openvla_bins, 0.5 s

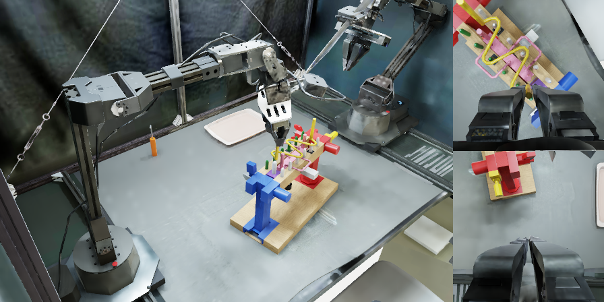R 335 -233 1062, -34 88 32, -62 -47 63, 0. L 119 -23 874, 26 76 59, 8 59 -80, 6. Camera 755, 0 -80 -60

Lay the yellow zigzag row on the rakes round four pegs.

128 128 128 128 128 128 0 127 135 133 128 128 128 0
